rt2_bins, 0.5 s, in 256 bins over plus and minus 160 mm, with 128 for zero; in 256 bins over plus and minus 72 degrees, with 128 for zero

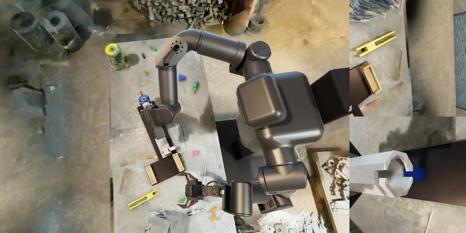R 455 -193 143, 15 -48 -87, 96 29 0, 38. L 360 224 197, 81 -13 -58, -16 -99 0, 107. Camera 364 209 1220, -4 -31 -95, -99 12 0

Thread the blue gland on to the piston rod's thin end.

0 129 129 128 128 128 129 128 128 128 128 128 128 128 0
